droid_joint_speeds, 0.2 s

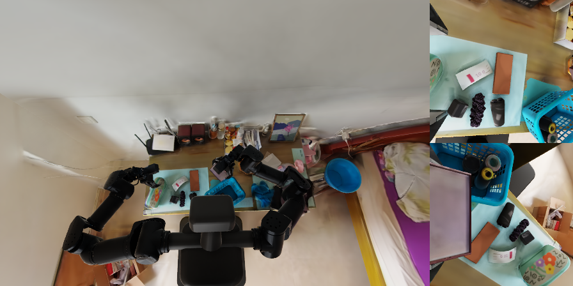R joints -47 -43 61 -116 3 19 84, 342 -55 270, -27 39 -88, 74 67 7, 99. L joints 28 70 12 -126 13 32 -65, 324 312 240, 8 -49 -87, -99 -17 0, 90. Camera 56 -3 1396, 39 -2 -92, -3 -100 1

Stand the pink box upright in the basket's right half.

[0.43, -0.48, -0.38, -0.22, -0.66, -0.16, -0.22, 0.13, 0.00, 0.00, 0.00, 0.00, 0.00, 0.00, 0.00, 0.16]
